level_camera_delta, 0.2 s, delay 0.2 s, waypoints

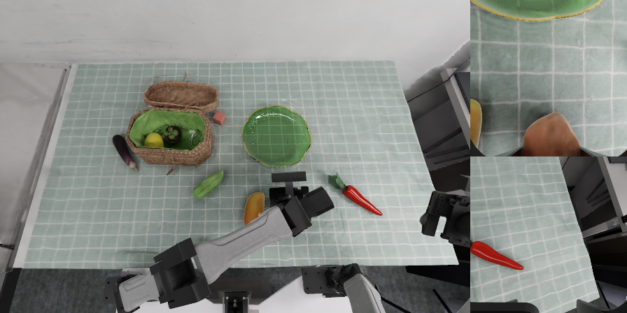R 495 547 17, 33 82 46, 94 -25 -23, 74. L 170 722 58, 16 93 34, 98 -18 1, 60. Camera 755, 0 94 33, 100 0 0

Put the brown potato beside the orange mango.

R500500501501500500500 L499500500500501501504
